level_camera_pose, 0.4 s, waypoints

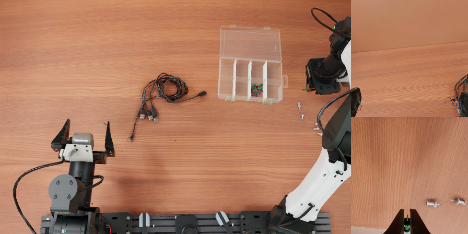R 396 826 346, -1 100 -2, 8 -2 -100, 7. L -224 708 199, 2 9 100, 99 13 -3, 93. Camera 881, -1 96 30, 100 1 0
R599706337499600498508498400007 L444677300502509600599513497093

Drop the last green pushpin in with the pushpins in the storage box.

R574701329500600498545498411000
